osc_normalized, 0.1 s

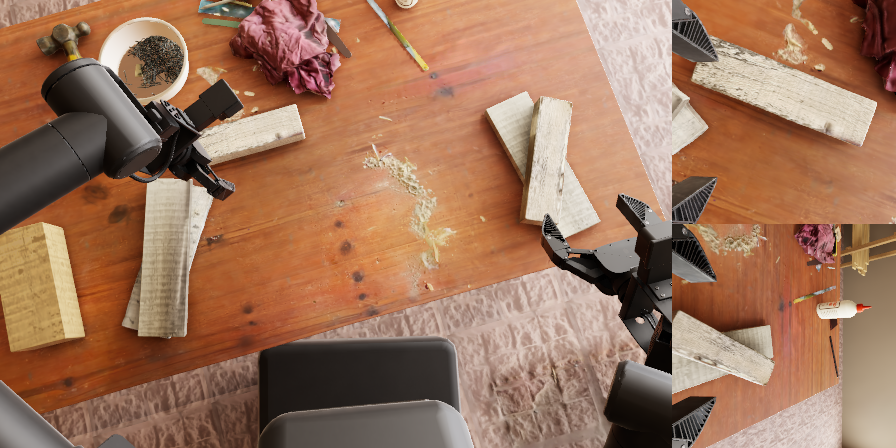R 378 -340 167, 80 19 -56, 26 -97 4, 108. L 466 258 68, 10 -11 -99, -80 -61 -1, 108. Camera 207 0 945, 17 4 -98, 1 -100 -4

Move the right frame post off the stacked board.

[0.000, 0.000, 0.000, 0.000, 0.000, 0.000, -1.00, -0.084, 0.040, 0.005, 0.013, 0.013, 0.105, -1.00]
